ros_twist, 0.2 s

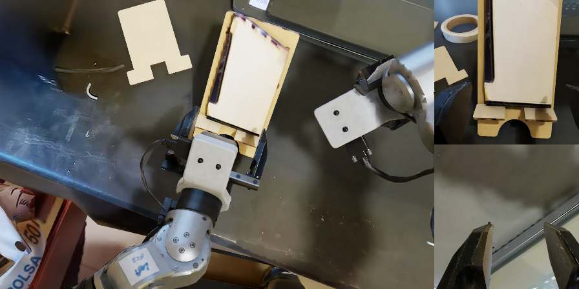R 359 -156 86, 10 6 -99, 78 62 11, 42. L 300 11 78, 92 -15 -37, -15 -99 1, 79. Camera 154 0 881, 15 3 -99, 17 -99 0

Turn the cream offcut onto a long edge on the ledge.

right_twist: {linear: {x: 0.000, y: 0.000, z: 0.000}, angular: {x: 0.00, y: 0.00, z: 0.00}}
right_gripper: {position: 0.043}
left_twist: {linear: {x: -0.017, y: 0.004, z: -0.015}, angular: {x: 0.02, y: 0.09, z: 0.02}}
left_gripper: {position: 0.080}
